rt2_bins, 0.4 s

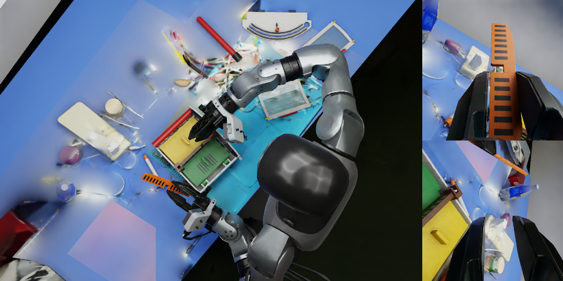R 270 11 170, 25 88 -41, 49 25 84, 23. L 249 140 130, 100 -2 5, -4 -87 50, 23. Camera 130 154 1206, 10 -15 -98, -84 -55 0

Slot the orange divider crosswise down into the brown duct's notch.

0 128 143 127 122 101 140 189 128 128 128 128 128 128 255
